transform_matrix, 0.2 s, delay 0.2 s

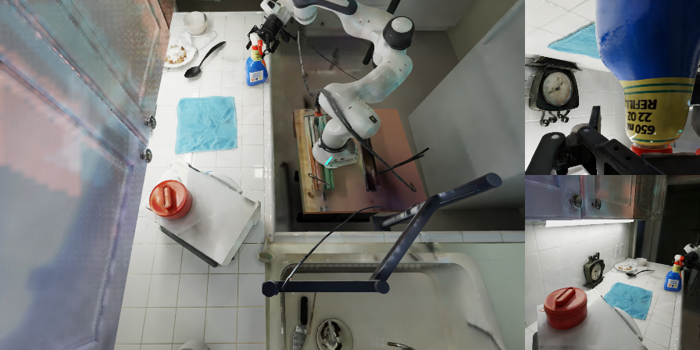R 346 -374 176, 61 68 -41, -74 67 0, 84. Camera 340 547 990, -1 -37 -93, -100 4 0
matrix: -0.272 -0.741 0.614 0.346 -0.304 0.672 0.676 -0.374 -0.913 -0.003 -0.408 0.176; gripper: 0.084

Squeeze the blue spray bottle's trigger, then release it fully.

matrix: -0.316 -0.612 0.724 0.326 -0.241 0.791 0.563 -0.384 -0.918 0.004 -0.398 0.182; gripper: 0.088
